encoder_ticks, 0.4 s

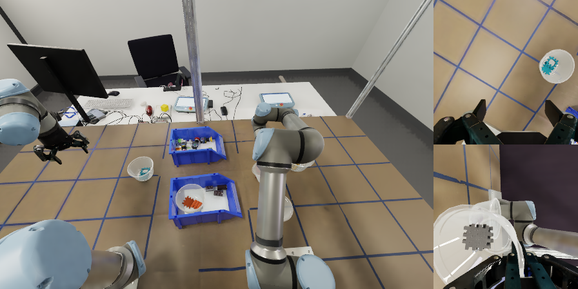R joints 80 -39 60 -31 -99 88, 463 -360 163, -99 1 -15, -15 0 99, 7. L joints -60 -78 -100 -89 90 -1, 425 472 348, 4 2 -100, 52 -85 0, 90. Camera -48 -67 901, 67 -4 -74, -6 -100 0
2960,1602,2732,1700,917,3054,7,1369,1162,912,1034,3074,2040,90

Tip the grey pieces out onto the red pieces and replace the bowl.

2963,1712,2617,1854,918,3079,7,1369,1162,912,1034,3074,2040,90
